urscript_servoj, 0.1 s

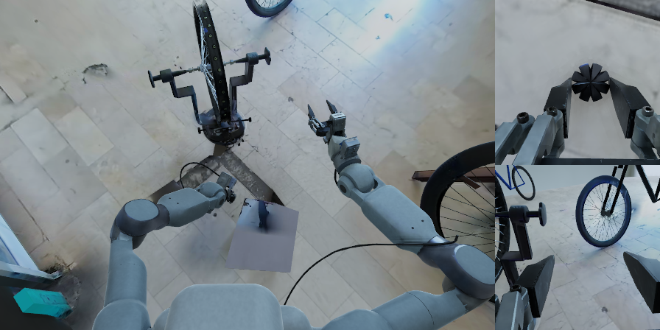R joints 1 26 -55 96 81 10 17, 699 -263 497, 95 25 -17, 25 -97 -2, 63. L joints 3 -78 89 -49 -102 21 -13, 554 41 15, 32 -19 -93, -50 -87 0, 33. Camera 73 -27 1507, 38 0 -92, -1 -100 0
servoj([0.0186, 0.4518, -0.9658, 1.6722, 1.4052, 0.1763, 0.2952]) # right
rq_move(95) # right
servoj([0.0565, -1.3567, 1.5470, -0.8540, -1.7854, 0.3660, -0.2201]) # left
rq_move(171) # left

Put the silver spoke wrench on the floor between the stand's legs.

rq_move(94) # right
servoj([0.0604, -1.3605, 1.5482, -0.8455, -1.7818, 0.3605, -0.2144]) # left
rq_move(198) # left
